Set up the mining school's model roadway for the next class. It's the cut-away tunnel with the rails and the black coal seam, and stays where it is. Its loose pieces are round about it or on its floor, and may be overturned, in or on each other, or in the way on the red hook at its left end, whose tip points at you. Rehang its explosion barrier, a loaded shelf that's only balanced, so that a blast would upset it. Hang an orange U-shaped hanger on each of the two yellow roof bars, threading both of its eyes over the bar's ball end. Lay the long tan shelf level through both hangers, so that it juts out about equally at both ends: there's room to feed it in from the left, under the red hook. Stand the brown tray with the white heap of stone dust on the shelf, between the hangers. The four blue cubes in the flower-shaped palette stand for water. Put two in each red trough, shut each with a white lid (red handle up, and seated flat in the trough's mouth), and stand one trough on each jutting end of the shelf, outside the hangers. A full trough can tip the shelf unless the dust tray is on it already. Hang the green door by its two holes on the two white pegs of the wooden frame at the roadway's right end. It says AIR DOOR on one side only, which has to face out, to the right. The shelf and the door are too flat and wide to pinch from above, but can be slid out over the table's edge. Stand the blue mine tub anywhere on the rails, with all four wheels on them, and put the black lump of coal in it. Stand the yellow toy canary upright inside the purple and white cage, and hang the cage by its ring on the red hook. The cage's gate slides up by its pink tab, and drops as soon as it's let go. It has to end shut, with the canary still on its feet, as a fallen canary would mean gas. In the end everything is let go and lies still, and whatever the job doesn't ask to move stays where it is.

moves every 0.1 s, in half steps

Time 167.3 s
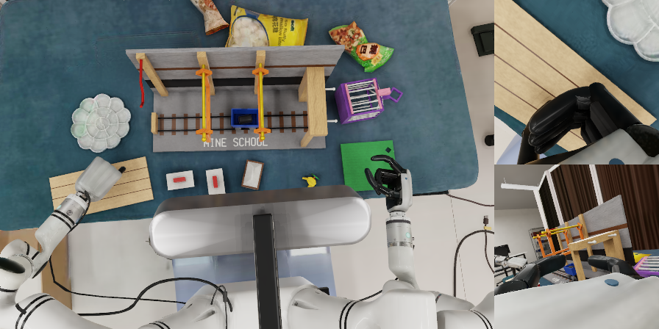C582 R574740285423474558553526581028e619690201 L402777275499600500561501579063e391674219

L503504448
L501504448
L501506450
L501508450
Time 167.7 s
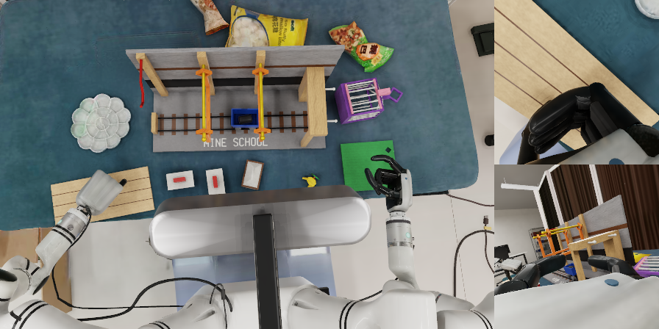C582 R574740285423474558553526581028e619690201 L403777267499600500561501579063e389673216

L500510452
L500510458
L499510462
L499510472
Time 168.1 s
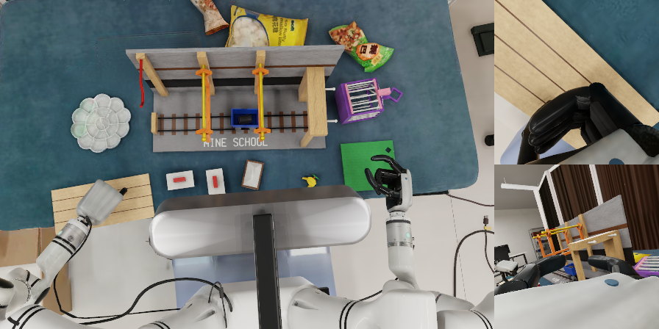C582 R574740285423474558553526581028e619690201 L404777261500600500561500580064e388673212

L498510474
L499508472
L499510470
L499508472
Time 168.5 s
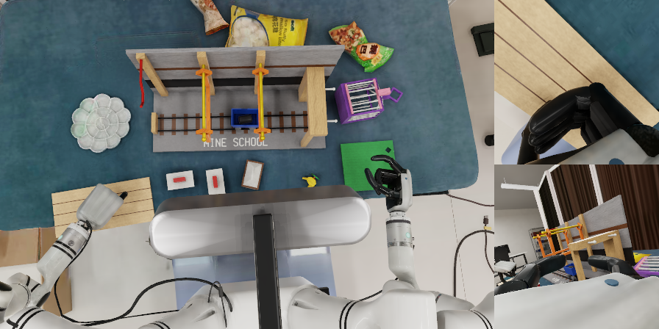C582 R574740285423474558553526581028e619690201 L404777259499600500561500580064e387673211

L499508472
L496508474
L496508480
L495508486
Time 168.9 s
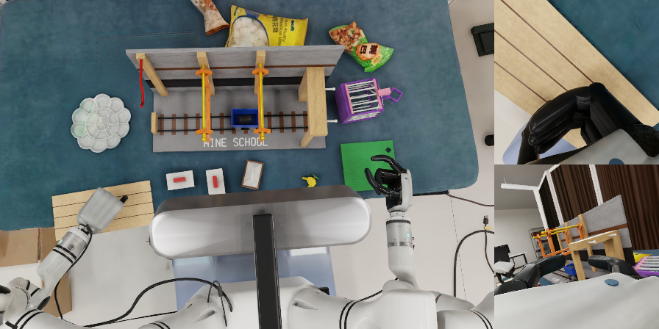C582 R574740285423474558553526581028e619690201 L405777256500600500561500580064e387672210

L497508488
L497508488
L500500500500500500500
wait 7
L500486498
L500472498
L496464500503504506500
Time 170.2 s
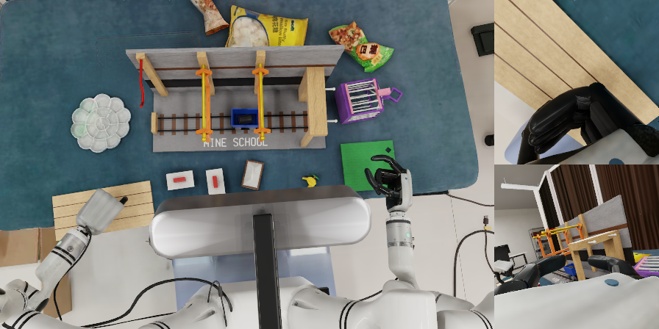C582 R574740285423474558553526581028e619690201 L405774255499600500561501579064e386669210

L494468499507510515500
L491474487508518523500
L488478477509522529500
L485482468511526533496
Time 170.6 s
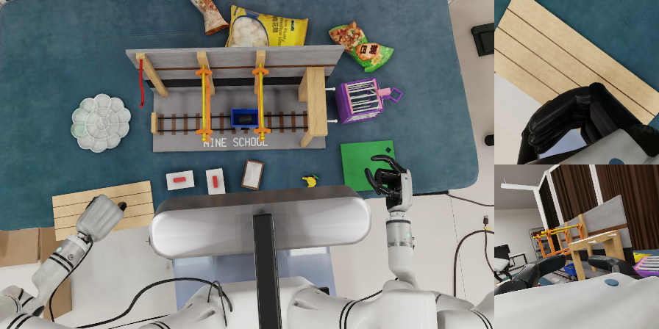C582 R574740285423474558553526581028e619690201 L404769252481598508571508570064e385663209

L481484462511528535500
L480486460509528537500
L479488462509528537500
L477490464509528535495
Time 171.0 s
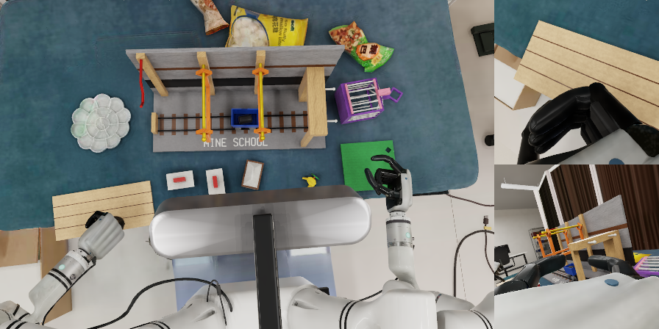C582 R574740285423474558553526581028e619690201 L400767244458588522580525554063e384660205

L475492464507530535495
L475494466507530535500
L475494468507530535500
L475498470505530535495
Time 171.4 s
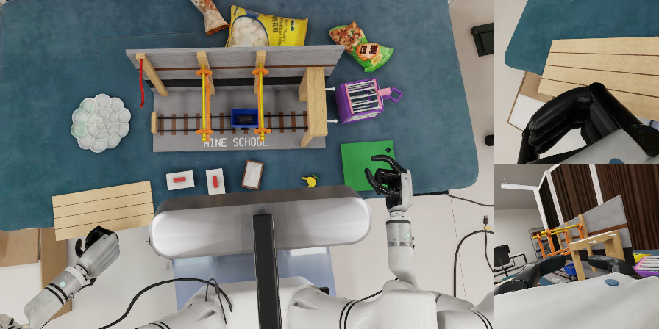C582 R574740285423474558553526581028e619690201 L395766237444573538582544536059e384658202

L474502472505532535495
L474504474507532535500
L472508473505530535500
L474512478505530535494
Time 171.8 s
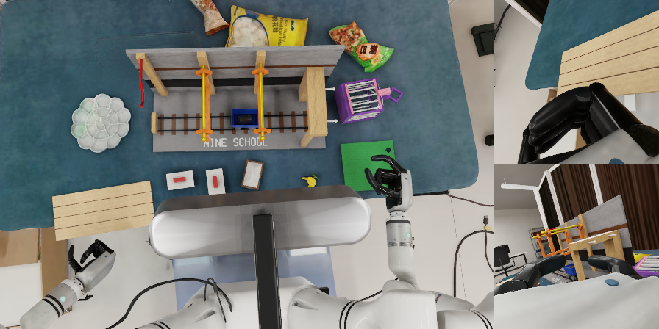C582 R574740285423474558553526581028e619690201 L390767232438555555574564519054e383658199

L474514482507532535494
L473518484507532533500
L475520486507530533500
L475520490507530535495
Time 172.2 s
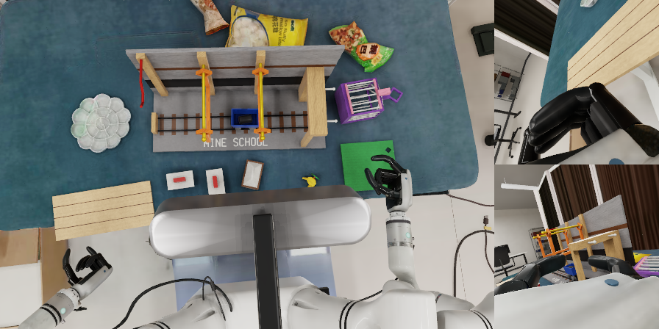C582 R574740285423474558553526581028e619690201 L384771228442536573558581506048e383662195

L473520491507530535495
L470520495507530535495
L472520497507530533500
L472520499507530533500
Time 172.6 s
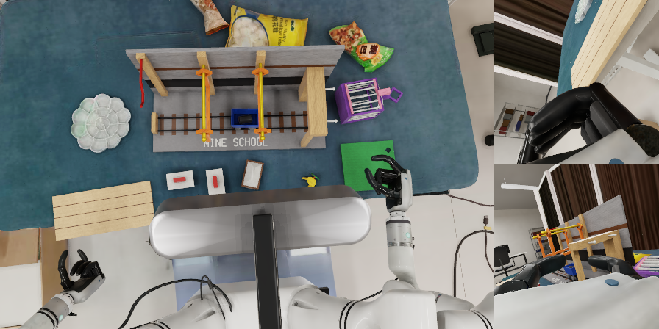C582 R574740285423474558553526581029e619690201 L378775227454519587536593499041e384667192

L472520501507530535500
L473520506507530535495
L473518508509530535495
L477514510507526529500
